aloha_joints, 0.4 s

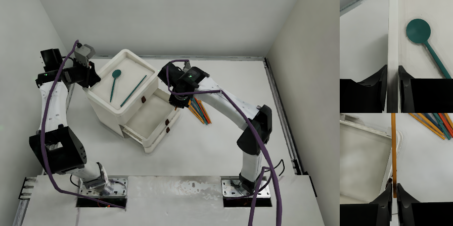R joints 50 109 109 -71 21 65, 297 -7 215, 47 -2 -88, -30 -95 -14, 4. L joints 19 85 79 -40 43 34, 392 333 267, 71 -48 -51, -56 -83 1, 16. Camera -182 37 964, 50 -1 -87, 0 -100 2
[0.337, 1.486, 1.386, -0.690, 0.759, 0.599, 0.18, 0.873, 1.901, 1.905, -1.237, 0.374, 1.135, 0.05]

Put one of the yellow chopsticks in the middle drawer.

[0.337, 1.486, 1.386, -0.689, 0.759, 0.599, 0.00, 0.991, 1.994, 2.043, -1.347, 0.402, 1.420, 0.00]
